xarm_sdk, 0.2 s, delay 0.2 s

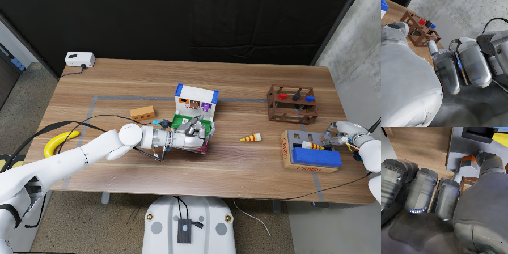R 512 -565 82, 0 0 -100, -81 59 0, 30, tips -63 -145 230, -61 -185 230, -28 -145 132, -7 -147 129, 13 -153 122. L 532 -62 187, 81 -56 15, -57 -82 0, 38, tips -69 144 219, -70 192 220, -33 152 123, -12 153 120, 8 159 113. Camera 157 1 848, 46 0 -89, 1 -100 0
right.set_servo_cartesian([512.3, -564.7, 81.5, -179.8, 0.0, -126.0])
right.set_gripper_position(273)
right.move_thumb(-62.9, -144.5, 229.7)
right.move_index(-60.9, -184.8, 230.4)
right.move_middle(-28.2, -145.2, 131.7)
right.move_ring(-7.2, -146.8, 129.1)
right.move_little(12.6, -152.9, 122.1)
left.set_servo_cartesian([532.3, -62.0, 187.3, 0.7, -81.4, 144.6])
left.set_gripper_position(339)
left.move_thumb(-69.3, 143.6, 218.9)
left.move_index(-69.6, 192.0, 219.6)
left.move_middle(-32.6, 151.8, 122.5)
left.move_ring(-11.6, 153.2, 120.2)
left.move_little(8.3, 159.5, 113.2)

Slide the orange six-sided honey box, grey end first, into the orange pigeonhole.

right.set_servo_cartesian([512.2, -564.0, 81.3, -179.8, 0.0, -125.8])
right.set_gripper_position(55)
right.move_thumb(-60.1, -149.4, 228.3)
right.move_index(-58.7, -178.6, 228.8)
left.set_servo_cartesian([490.0, -39.8, 215.9, -27.6, -67.0, 157.4])
left.set_gripper_position(364)
left.move_thumb(-68.9, 144.4, 218.7)
left.move_index(-69.3, 191.2, 219.5)
